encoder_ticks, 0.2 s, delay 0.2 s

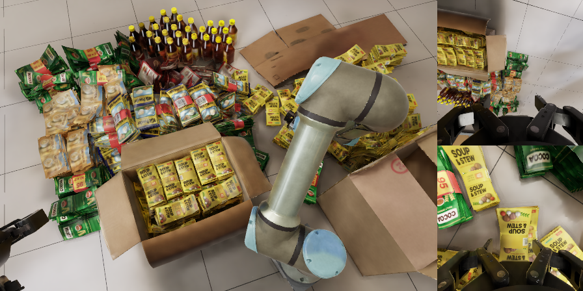R joints 37 -44 114 -160 -91 19, 430 -603 78, 0 0 -100, 95 33 0, 80. L joints 72 -128 113 -105 -83 -14, 370 307 664, 49 -2 -87, 2 100 -1, 88. Camera 89 12 1247, 36 -21 -91, -51 -86 0
2469,1544,3341,230,1016,2259,80,2866,595,3335,859,1109,1887,88

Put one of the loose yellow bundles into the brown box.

2469,1579,3333,201,1016,2259,80,2866,595,3335,859,1109,1887,88
